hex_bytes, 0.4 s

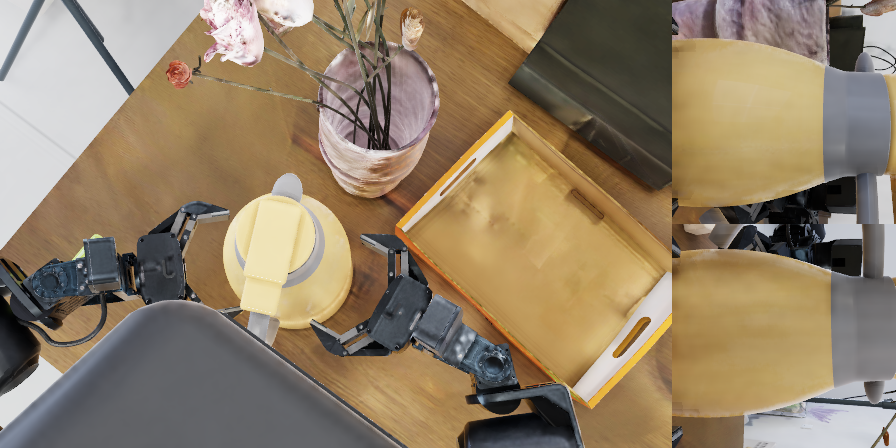R -10 764 85, -85 17 50, 51 1 86, 107. L -103 763 102, 97 16 17, 17 0 -98, 107. Camera 902, 0 98 19, 100 0 0

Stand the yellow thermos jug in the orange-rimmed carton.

8537B290F82982C7F400085682C8DD7E280E7FD00F
